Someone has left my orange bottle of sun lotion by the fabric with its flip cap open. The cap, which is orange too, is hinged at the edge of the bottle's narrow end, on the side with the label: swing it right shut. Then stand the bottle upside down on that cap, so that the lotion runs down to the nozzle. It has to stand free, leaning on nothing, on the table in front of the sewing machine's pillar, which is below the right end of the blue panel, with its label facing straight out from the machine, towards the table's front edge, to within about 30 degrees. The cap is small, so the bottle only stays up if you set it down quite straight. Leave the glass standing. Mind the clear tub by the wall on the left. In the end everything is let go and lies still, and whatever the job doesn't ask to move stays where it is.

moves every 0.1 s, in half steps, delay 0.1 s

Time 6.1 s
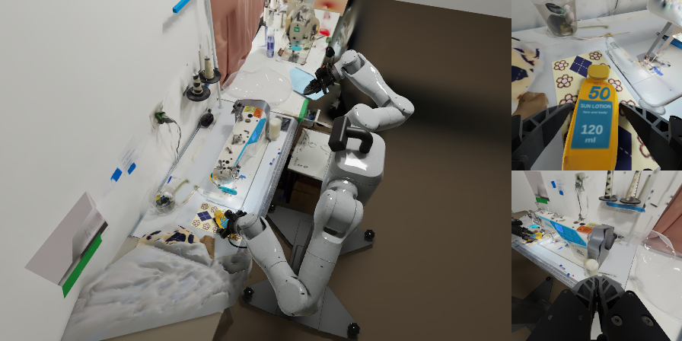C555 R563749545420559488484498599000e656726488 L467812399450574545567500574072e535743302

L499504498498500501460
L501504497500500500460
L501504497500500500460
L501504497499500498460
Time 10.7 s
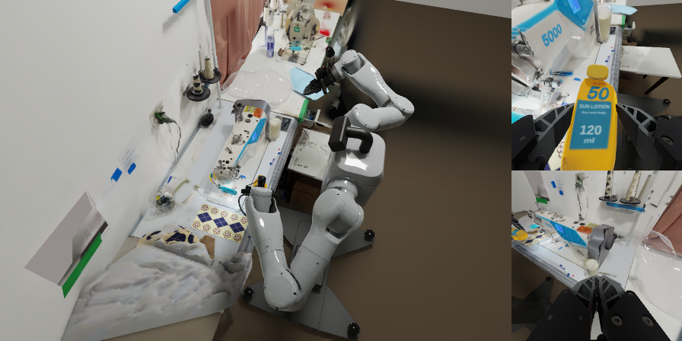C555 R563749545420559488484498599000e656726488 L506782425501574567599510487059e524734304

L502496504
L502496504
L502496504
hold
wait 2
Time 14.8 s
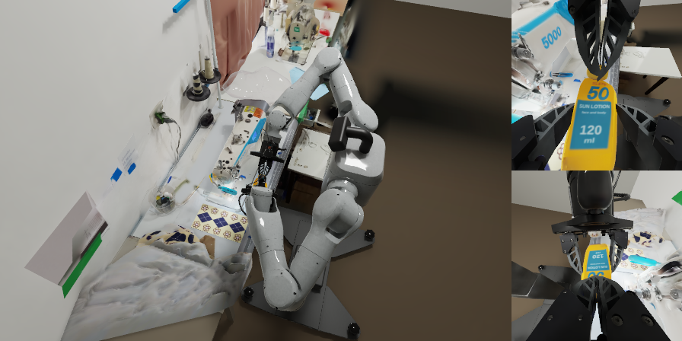C555 R509770431476571434403490524000e579686516 L506781425501574568599510487059e524734304

R501498526
R501500526
R501504526
R501508526
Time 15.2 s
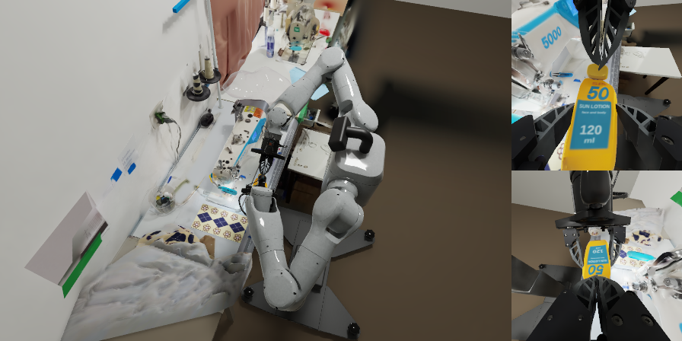C555 R510770435476571434403490524000e582686518 L506781425501574568599510487059e524734304

R501514526
R500516524
R500520520
R500522515
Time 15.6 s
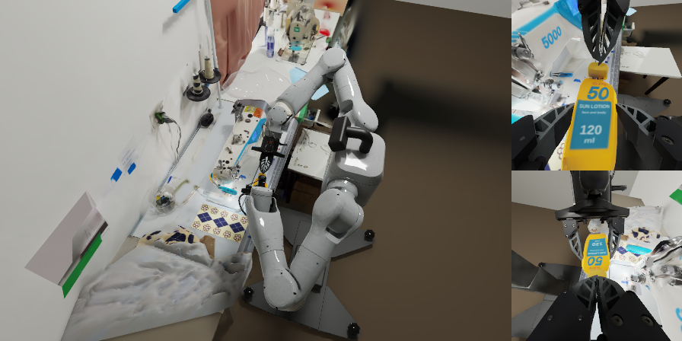C555 R510772439476571434404490524000e584688518 L506781425501574568599510487059e524734304

R501524511
R499524507
R497524503
R496522500
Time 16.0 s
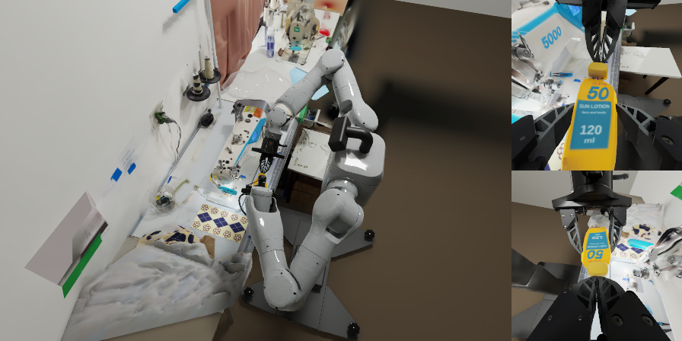C555 R510776441476571434404490525000e584689518 L506781425501574568599510487059e524734304

R496518495
R497516493
R498508495
R497504497
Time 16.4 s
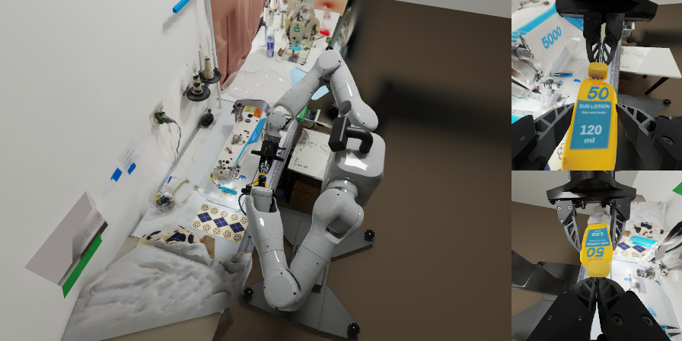C555 R510779440476571434404490525000e581690518 L506781425501574568599510487059e524734304

R502492508
R510484517
R514474531498500501500
R513470538496500502500
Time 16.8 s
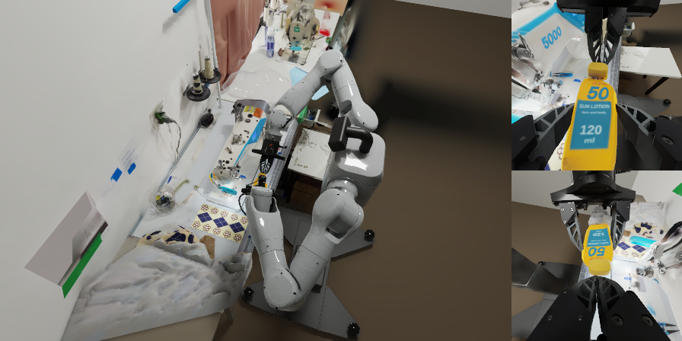C555 R511778442476571434403490524000e585690519 L506781425501574568599510487059e524734304

R517452561493500503500
R525438579489502505500
R522430591488504508500
R523428589486504508500
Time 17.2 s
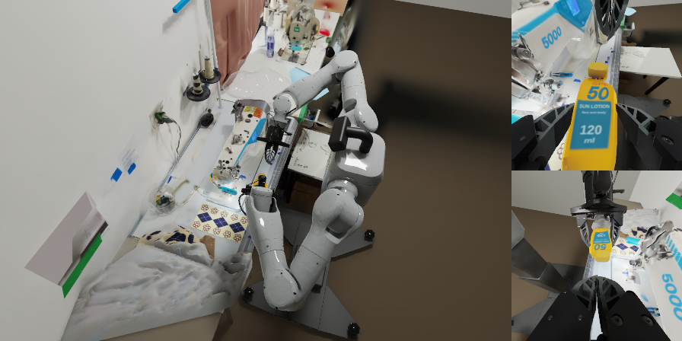C555 R517768453477567429403491523000e601694521 L506781425501574568599510487059e524734304

R521428589486504508500
R521428589488504508500
R520426592488504508500
R522426591488504508500
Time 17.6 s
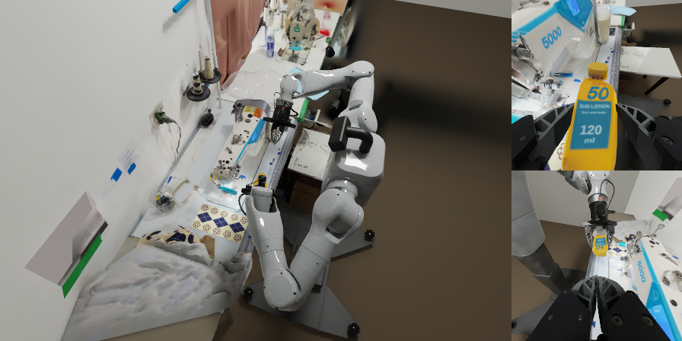C555 R524754470475559423403490524000e617705519 L506781425501574568599510487059e524734304

R524428590488504508500
R525430590488504508500
R518444573490504507500
R513458558494504505500
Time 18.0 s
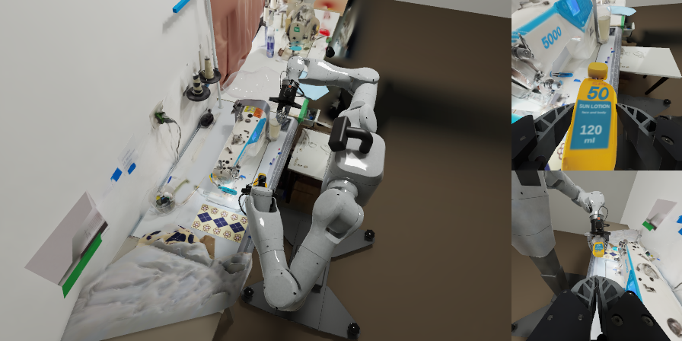C555 R530740487472552419404489525000e622711518 L506781425501574568599510487059e524734304

R508478532
R506500513
R503506503
hold
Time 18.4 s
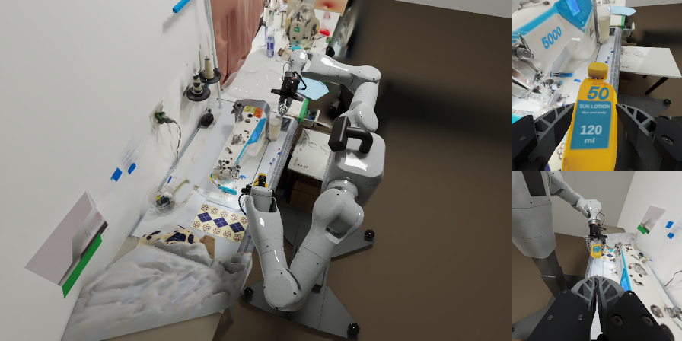C555 R531736492470550418405487527000e623709517 L506781425501574568599510487059e524734304

hold
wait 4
R496502495e496498502
R480506481501500497500e489492505
R459512459503502497500e476482509
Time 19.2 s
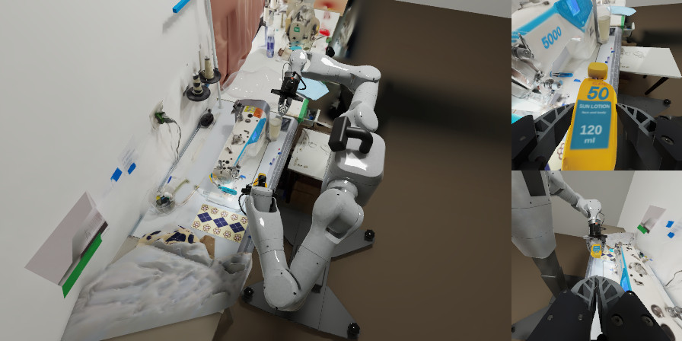C555 R530737492470550418405488527000e622708518 L506781425501574568599510487059e524734304

R446520435506500495500e464474512
R439532416507498492500e451470513
R439544400511498491500e440466514
R446554391513498490500e437466511
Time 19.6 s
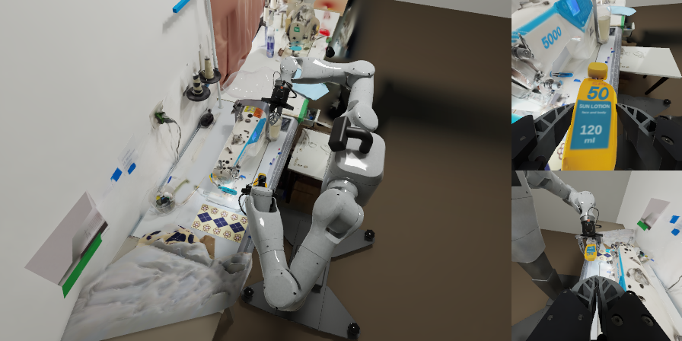C555 R518741479470554421405490529000e614703520 L506781425501574568599510487059e524734304

R458560383515496493500e431466507
R472570381515496493500e429470504
R487574385515496493500e429474499
R500570394513494494500e430480497
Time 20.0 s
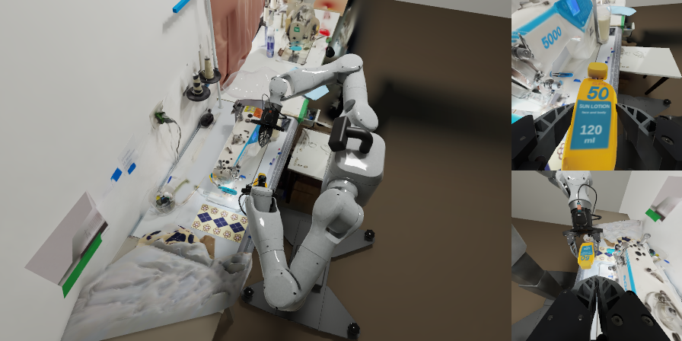C555 R508753457472563427405491528000e601697521 L506781425501574568599510487059e524734304

R512564406513494494500e438484495
R515554423512494497500e448488493
R517540442508494498500e460492494
R515526465504496500500e479496497
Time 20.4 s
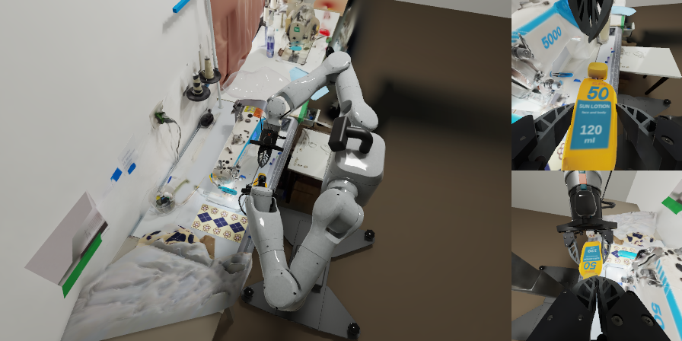C555 R509764440476569432404490525000e590694520 L506781425501574568599510487059e524734304

R509512485e493498499
R503504497
R500502500
hold
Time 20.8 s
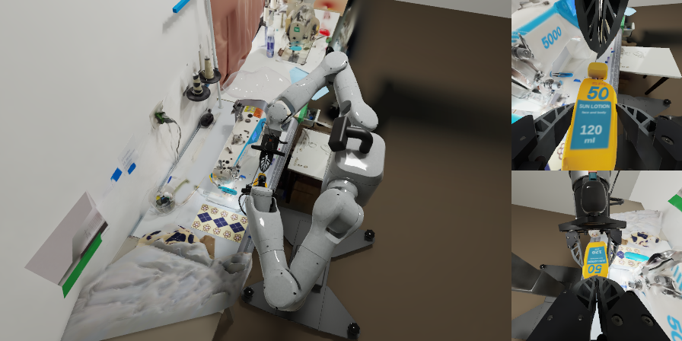C555 R510767437477570433403490523000e587693520 L506781425501574568599510487059e524734304

hold
R500504500
R499508498
R500510496
R501510497501500497500
R499510498
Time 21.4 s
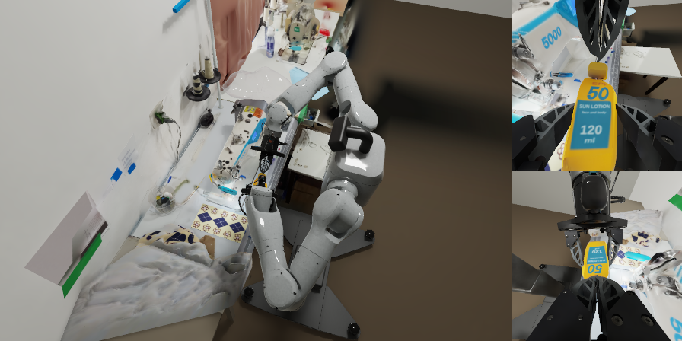C555 R510768436477570433403490523000e586693520 L506781425501574568599510487059e524734304

R497510499
R497508499
R498506501
R498508501
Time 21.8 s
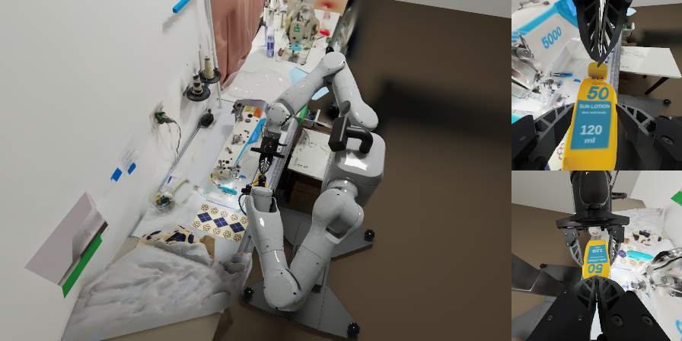C555 R510769436477571433403491523000e585693520 L506781425501574568599510487059e524734304

R498510501e492490497
R498510501e492490497
R498508505
R499504507
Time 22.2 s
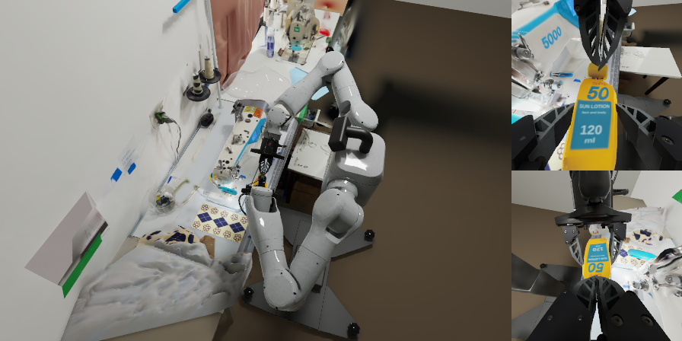C555 R510771436477571433403491523000e584692519 L506781425501574568599510487059e524734304

R501506511
R500506513
R501506513
R501508511
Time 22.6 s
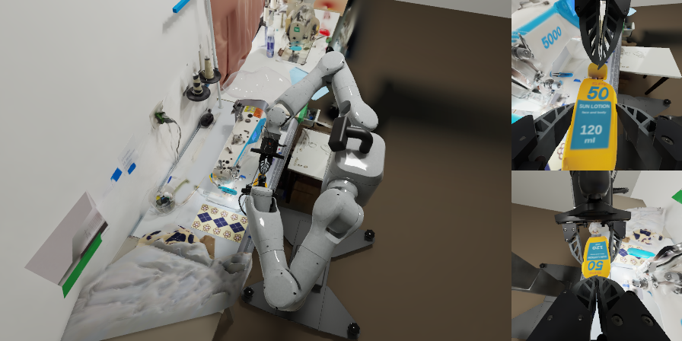C555 R510772437477571433403490523000e584693519 L506781425501574568599510487059e524734304

R501508511
R501510511
R502510510
R502510510
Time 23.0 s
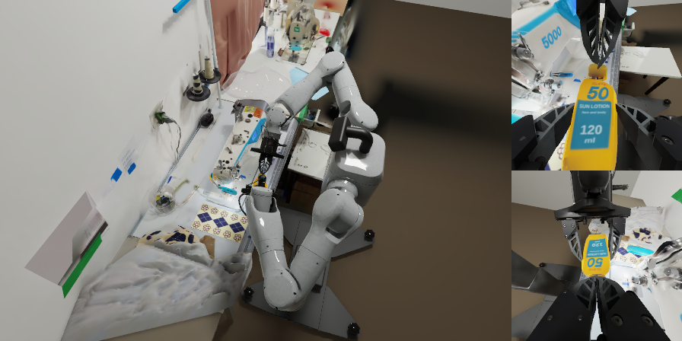C555 R510773438477571433403490523000e585693520 L506781425501574568599510487059e524734304

R502510508
R502510508
R501510506e497492499
R501510506e497492497
